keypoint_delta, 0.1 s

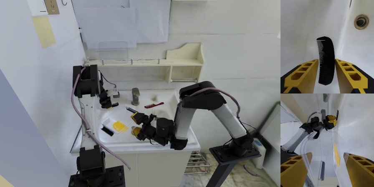R -35 502 503, -80 1 60, 1 100 -1, 74. L -209 561 731, 31 93 17, 28 8 -96, 38. Camera 577, 0 54 84, 100 0 0

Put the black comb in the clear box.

R500500500500507500500493500 L500500500498499506502500494
